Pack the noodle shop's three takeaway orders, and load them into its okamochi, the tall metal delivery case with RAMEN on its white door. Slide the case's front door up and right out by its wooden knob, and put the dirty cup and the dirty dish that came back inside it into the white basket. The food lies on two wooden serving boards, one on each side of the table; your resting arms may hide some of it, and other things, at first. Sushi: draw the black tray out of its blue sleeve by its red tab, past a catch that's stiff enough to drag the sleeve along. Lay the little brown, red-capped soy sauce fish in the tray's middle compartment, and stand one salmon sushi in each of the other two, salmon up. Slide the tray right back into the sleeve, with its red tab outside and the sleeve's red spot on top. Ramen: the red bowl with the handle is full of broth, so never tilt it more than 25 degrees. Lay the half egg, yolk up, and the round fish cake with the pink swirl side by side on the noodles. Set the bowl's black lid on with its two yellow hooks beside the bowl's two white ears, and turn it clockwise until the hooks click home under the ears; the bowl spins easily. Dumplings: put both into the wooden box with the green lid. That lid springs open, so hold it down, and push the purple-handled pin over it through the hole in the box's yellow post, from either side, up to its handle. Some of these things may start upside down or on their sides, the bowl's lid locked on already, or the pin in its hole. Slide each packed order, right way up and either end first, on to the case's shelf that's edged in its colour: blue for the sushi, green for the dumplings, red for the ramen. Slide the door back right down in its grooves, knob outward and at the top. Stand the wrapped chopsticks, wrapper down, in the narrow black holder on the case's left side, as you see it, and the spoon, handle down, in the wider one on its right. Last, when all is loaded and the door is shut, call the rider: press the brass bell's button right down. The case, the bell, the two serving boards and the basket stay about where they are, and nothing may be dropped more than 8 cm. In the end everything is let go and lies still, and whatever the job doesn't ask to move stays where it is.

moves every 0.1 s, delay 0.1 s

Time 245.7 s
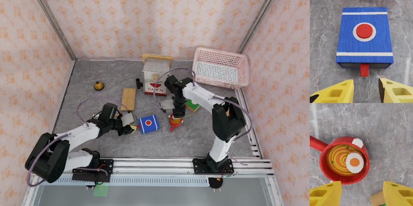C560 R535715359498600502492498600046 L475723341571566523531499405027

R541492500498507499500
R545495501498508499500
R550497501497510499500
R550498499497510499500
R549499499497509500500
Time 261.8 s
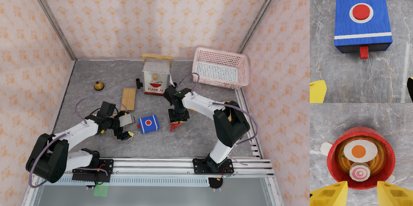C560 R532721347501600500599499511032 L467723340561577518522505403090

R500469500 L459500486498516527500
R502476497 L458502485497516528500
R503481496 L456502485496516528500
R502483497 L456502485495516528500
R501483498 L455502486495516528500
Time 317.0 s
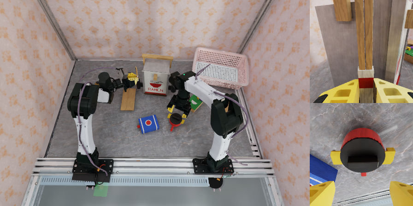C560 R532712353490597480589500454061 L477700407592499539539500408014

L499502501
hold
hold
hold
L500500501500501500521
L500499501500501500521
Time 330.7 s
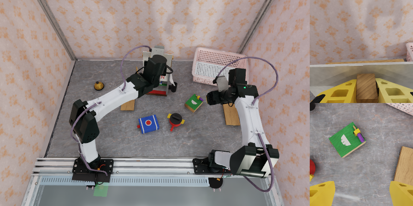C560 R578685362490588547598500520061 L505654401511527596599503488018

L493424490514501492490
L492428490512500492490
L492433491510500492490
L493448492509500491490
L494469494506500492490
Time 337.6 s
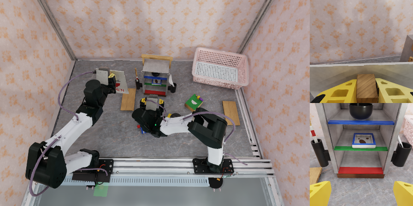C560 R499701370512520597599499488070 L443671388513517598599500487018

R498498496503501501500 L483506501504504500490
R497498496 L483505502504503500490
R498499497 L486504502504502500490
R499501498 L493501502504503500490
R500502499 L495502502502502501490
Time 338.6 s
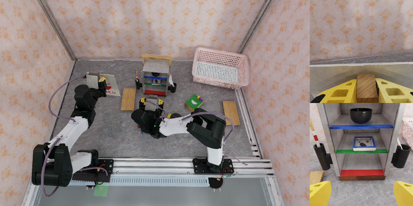C560 R499700369512517598599501487070 L432677388513515598599500487018

R501502500 L493510503
R501502500 L495509504
R501502500 L497507504
R501502500 L500505504
R501502500 L500504503
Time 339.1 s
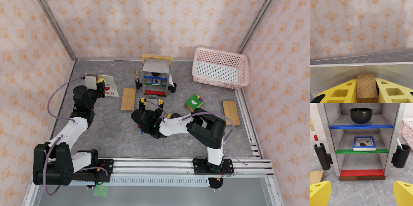C560 R499700369512517598599501487070 L431678388512515598599500488018

R501502500 L500504503
R501502500 L500505503
L499504503
L499503502
hold
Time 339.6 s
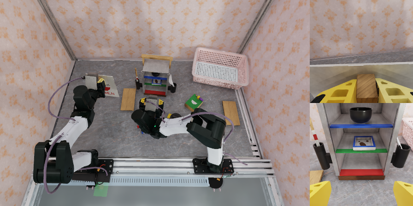C560 R499700369512518598599501487070 L430679389513516598599500487018

hold
hold
hold
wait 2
R499498505499499499495
R499496509498498498495
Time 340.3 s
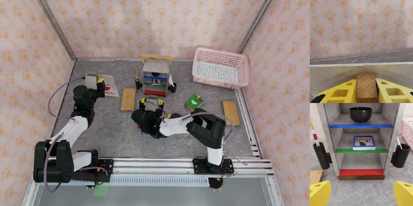C560 R499700369512518598599500487068 L431679389513515598599500487018

R499489521498497498500
R500481531497497498500
R501468545
R498457552499498503500
R497460546500497503500
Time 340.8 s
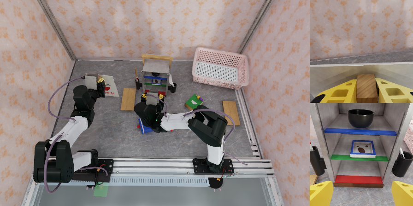C560 R501696381512520597599497488065 L431679389513515598599500487018

R497470535500497501500
R497481524499497500500
R496485519499497500500
R497487518
R497491514
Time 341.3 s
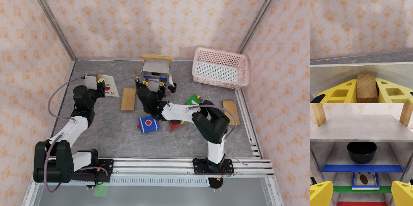C560 R501688390511519597599500489065 L431679389513515598599500487018

R498495513
R498496513499499500500
R499495514
R500493516500501501500
R500493515
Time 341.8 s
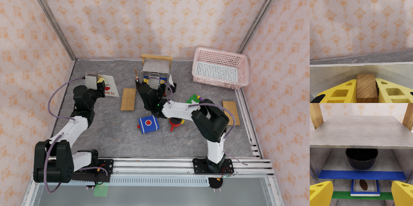C560 R502688394512520597599499489065 L431679389513515598599500487018

R499493513
R498493510
R498493508
R497492507
R498493507
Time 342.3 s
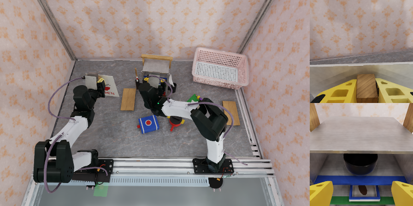C560 R502688395512520597599499488065 L431679389513515598599500487018

R498492507
R498494505
R499497503
hold
hold
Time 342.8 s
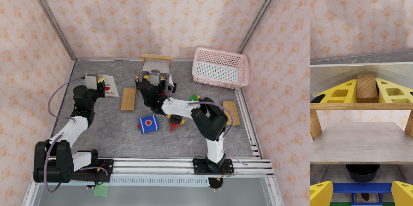C560 R502686397511520597599500488065 L431679389513515598599500487018

hold
hold
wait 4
R500497504505500501500
R500495509510500501500
R501498513509500501500
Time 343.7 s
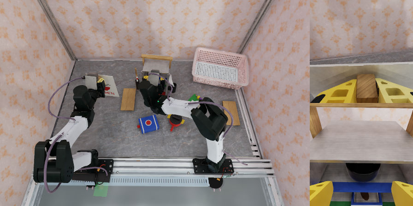C560 R501686398511518598599499489065 L431679389513515598599500487018

R503503513507500501500
R504505512504500501500
R503504511503499502500
R501502511502499502500
R499499510502499503500
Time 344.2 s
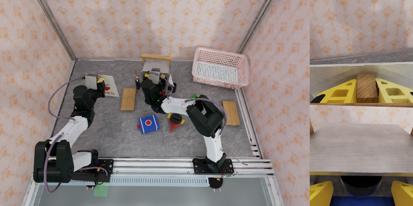C560 R503689403513515598599497487065 L431679389513515598599500487018

R498496509503499503500
R498494509503499503500
R498494509503499503500
R499495510503499503500
R499496507503499503500
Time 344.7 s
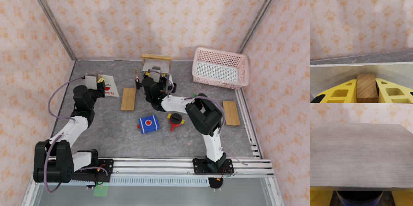C560 R504689407513515598599497487065 L431679389513515598599500487018

R498497504503499503500
R497497501502499503500
R497497501502499503500
R497497501502499503500
R498497501502499502500
R498497501502499502500
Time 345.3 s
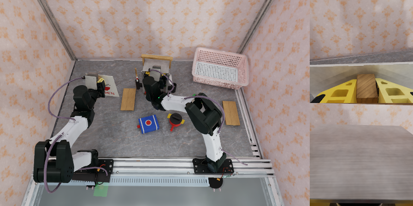C560 R504689408512514598599498488065 L431679389513515598599500487018

R499497500
R499498500
hold
hold
hold
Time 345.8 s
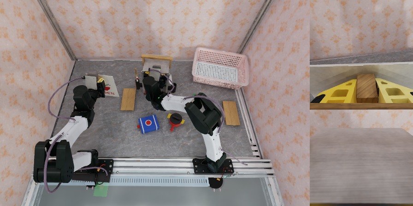C560 R503688408512513599599500488065 L431679389513515598599500487018

hold
R501502499
R501502499
hold
R501502499
R501502499
R501502499500500500495
R500502499500500500495
R501502499500500500490
R501502499499500500490
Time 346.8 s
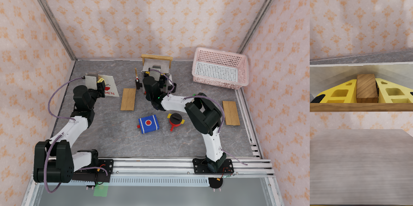C560 R503688408511512599599501488057 L431679389513515598599500487018

R500502499499500500490
R500501500500500500490
R500501500500500500490
R500501500500501500495
R500501500500501500495
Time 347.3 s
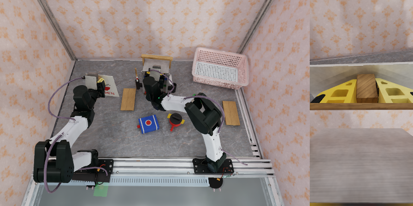C560 R503688408511512599599500488050 L431679389513515598599500487018

R500499494500501500495
R501498489500502500505
R500498478
R501498467500503500500
R499499456499503499500
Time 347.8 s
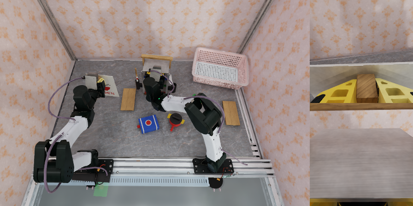C560 R504688405512511599599502487050 L431679389513515598599500487018

R497499452498503499500
R494503451497501498500
R494507451495500497500
R498503464496501497500
R517488476494501499500
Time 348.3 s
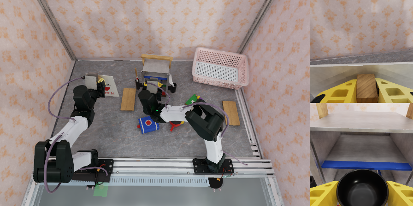C560 R499695388509516598600495491050 L431679389513515598599500487018

R536477484492501501500
R536475487493501502500
R538475492492501503500
R539482494490500501500
R544487492487499499500
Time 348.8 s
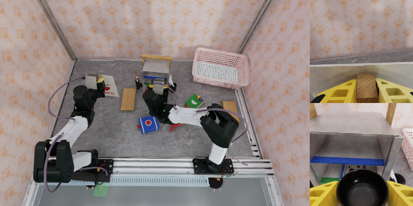C560 R510688384510524597600496491050 L431679389513515598599500487018

R534489493490499500500
R533485492491498501500
R534486491490497501500
R542483491489498501500
R534482492492499501500
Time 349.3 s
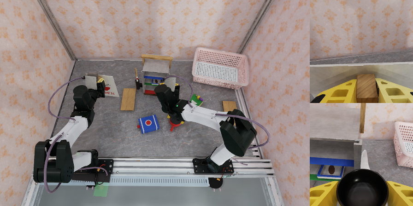C560 R524684384509535593600495492050 L431679389513515598599500487018

R532482493492498502500
R532483495492497502500
R539478497491497503500
R532475496495498503500
R526476504497497503500
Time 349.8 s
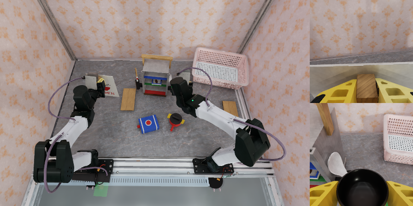C560 R540680384509545589600498491050 L431679389513515598599500487018

R524478514498496502500
R528479523498496503500
R522479518500497502500
R514486521499496501500
R512494525498495501500
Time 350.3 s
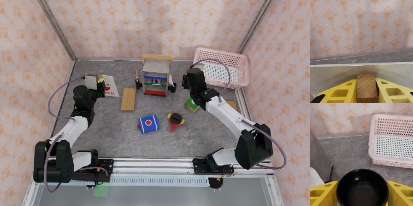C560 R551678391508548587600500490050 L431679389513515598599500487018

R517497532498496501500
R517493526
R513490527501497501500
R512487531501497501500
R516489537501497501500
